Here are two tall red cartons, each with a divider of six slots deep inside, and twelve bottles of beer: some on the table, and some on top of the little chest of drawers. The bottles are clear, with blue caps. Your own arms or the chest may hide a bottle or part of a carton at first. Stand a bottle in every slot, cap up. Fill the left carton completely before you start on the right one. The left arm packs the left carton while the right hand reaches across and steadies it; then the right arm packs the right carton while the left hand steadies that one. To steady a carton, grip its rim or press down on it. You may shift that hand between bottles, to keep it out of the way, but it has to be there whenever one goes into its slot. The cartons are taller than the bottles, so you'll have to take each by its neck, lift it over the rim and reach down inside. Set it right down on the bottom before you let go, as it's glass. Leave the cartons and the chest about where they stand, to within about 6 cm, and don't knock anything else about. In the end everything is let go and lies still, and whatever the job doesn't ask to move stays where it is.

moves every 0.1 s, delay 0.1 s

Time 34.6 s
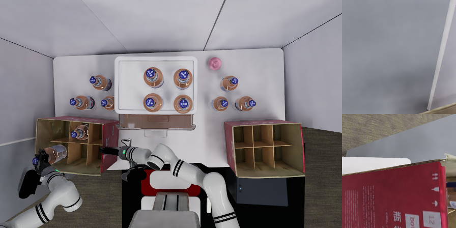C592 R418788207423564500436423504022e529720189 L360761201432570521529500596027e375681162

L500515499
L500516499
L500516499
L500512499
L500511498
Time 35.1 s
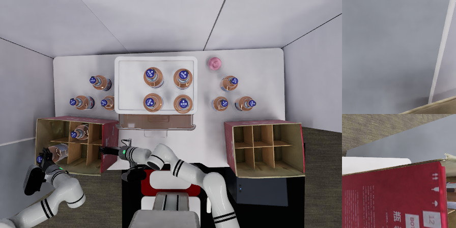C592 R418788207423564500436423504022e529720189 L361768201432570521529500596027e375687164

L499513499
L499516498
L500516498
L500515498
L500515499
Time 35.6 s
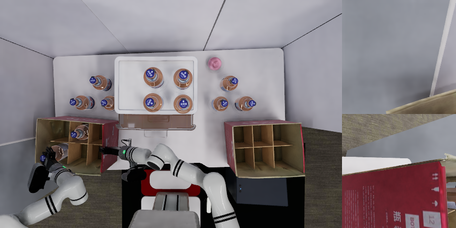C592 R418788207423564500436423504022e529720189 L361775201432570521529500596027e375692165

L499516499
L499516498
L500511498
L500511498
L499513499
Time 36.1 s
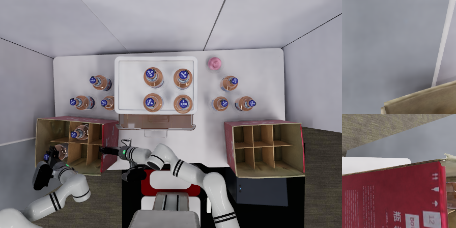C592 R418788207423564500436423504022e529720189 L361781201432570521529500596027e376697166

L499516498
L500516497
L500515498
L499515498
L499516498
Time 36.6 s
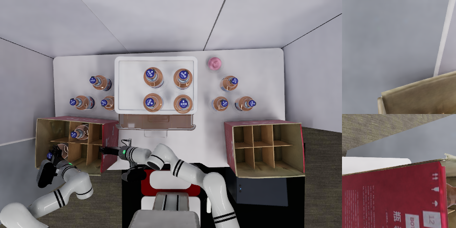C592 R418788207423564500436423504022e529720189 L361789201432570521529500596027e376703167

L499516498
L500512498
L499511498e499513495
L499513498e499516494
L499510497
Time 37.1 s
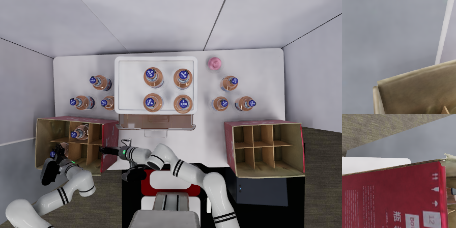C592 R418788207423564500436423504022e529720189 L361796202432570521530500596027e377708167

L499508497
L498508499
L499508498
L500507497
L499504498500499500518
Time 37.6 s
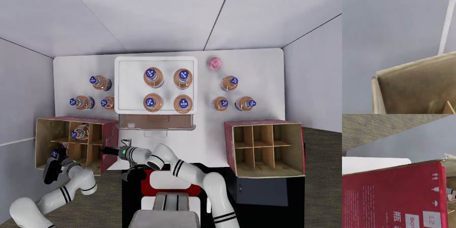C592 R418788207423564500436423504022e529720189 L360799201431570521529500596027e377712166

L500504498500499499518e498505495
L502504497499500499516e498504496
L503506494
L504506494
L503505495
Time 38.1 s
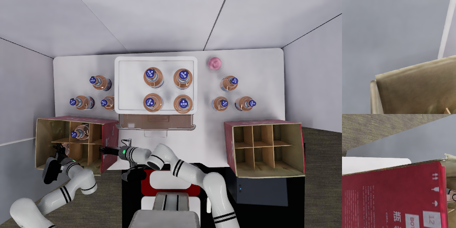C592 R418788207423564500436423504022e529720189 L360799202431569521529499596044e377713165

L503504497
L502496498
L501489498
L499484500
L499484501
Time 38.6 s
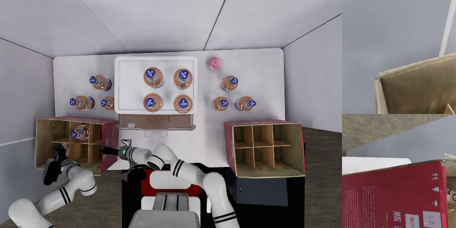C592 R418788207423564500436423504022e529720189 L361796201432570520529500596044e377711165

L499484501
L499483501
L499483501
L499484501
L499488501
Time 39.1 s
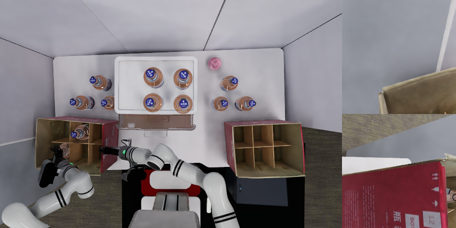C592 R418788207423564500436423504022e529720189 L361789201432570521529500596044e375705165

L499488501
L500486501
L499484501
L499485501
L499491501
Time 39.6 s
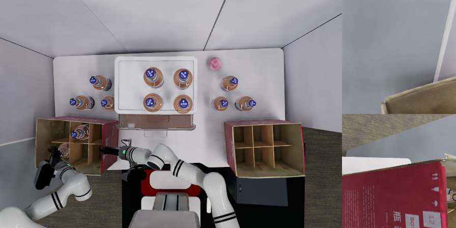C592 R418788207423564500436423504022e529720189 L360782201432570520529500596044e375701165

L500496501
hold
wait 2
L502498505e501499501
L507495516501503500500e503499505
L515491531502506499500e507499509
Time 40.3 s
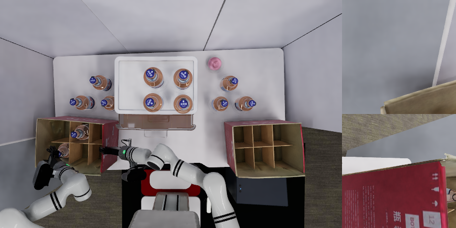C592 R418788207423564499436423504022e529720189 L361781203432570522530500595044e376700166

L524487546503510499500e511499515
L533481557504512499500e516499520
L543474565504515499500e520498523
L552467569504517499500e524497526
L561461569504518499500e529495527
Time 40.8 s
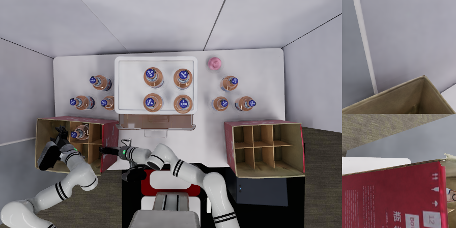C592 R418788207423564499436423504022e529720189 L378769232439569540552496585044e384699176

L569456566504519498500e533492527
L576451561504520498500e537489526
L581448553503521499500e540488524
L585447544502522500500e543486522
L587448533501523500500e544485518
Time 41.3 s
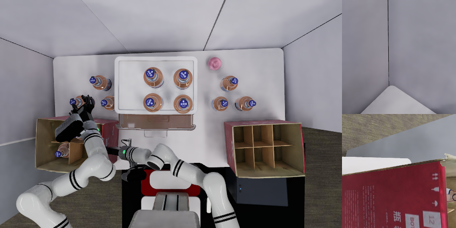C592 R418788207423564499436423504022e529720189 L416744262459566563579492560044e402693187

L587450523500523500500e545484513
L585453514499522501500e545483510
L580458506499522502500e543483506
L575463498499521502500e539485502
L566469493499519502500e535487500
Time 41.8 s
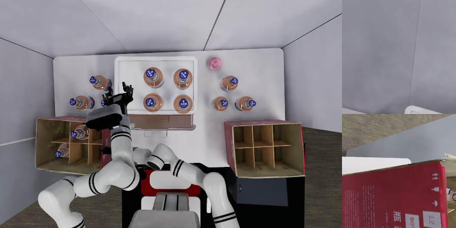C592 R418788207423564499436423504022e529720189 L456720269484567573597496525044e422686192

L557475490499516502500e531488498
L545482490499513502500e525490497
L534487491499510502500e519493497
L520493494499506501500e512496498
L508498497e505499499
